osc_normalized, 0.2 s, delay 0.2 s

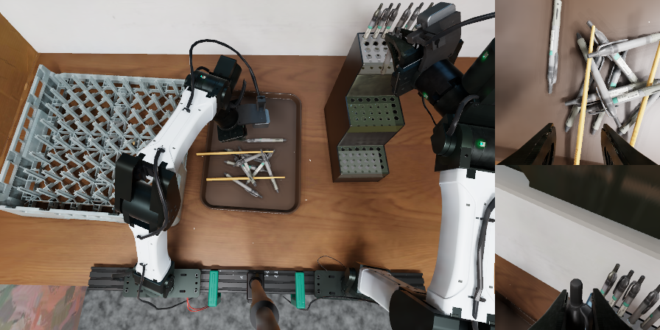R 411 -225 479, 90 39 -18, 43 -88 23, 14. L 385 48 146, 2 -32 -95, -99 -12 2, 29. Camera 24 19 906, 34 1 -94, 2 -100 -1

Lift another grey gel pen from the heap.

[0.238, -0.006, -0.094, 0.019, 0.016, -0.001, 1.00, -0.001, 0.002, -0.001, 0.000, 0.000, 0.000, 0.37]
